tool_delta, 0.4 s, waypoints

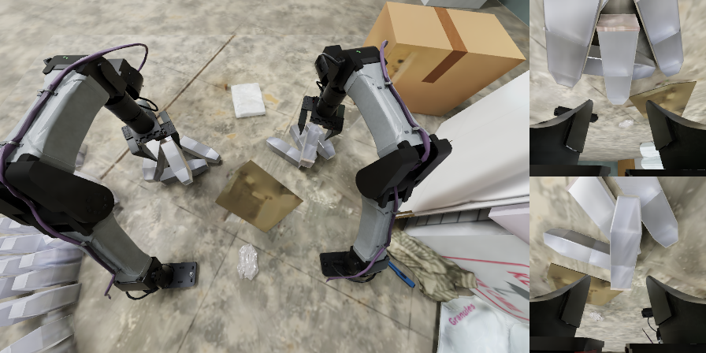R 191 464 355, 2 98 18, 97 2 -24, 87. L -317 461 271, 1 100 2, 84 -1 54, 83. Camera 613, 3 93 37, 100 -3 0

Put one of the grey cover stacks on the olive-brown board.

R492507504497493503500 L497498502502498500499
